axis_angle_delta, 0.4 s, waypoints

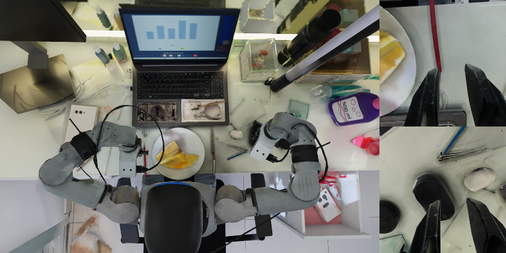R 187 -265 107, -16 8 -98, 51 86 -1, 23. L 141 139 81, -27 1 -96, 4 100 0, 22. Camera 147 -5 863, 11 -5 -99, -1 -100 5

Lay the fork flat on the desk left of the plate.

right position: 0.1 -0.1 0.0; rotation: 0.58 0.31 -0.75 0.2; gripper: 2.4
left position: 3.9 7.7 1.8; rotation: 0.13 -0.06 0.99 6.8; gripper: 2.2
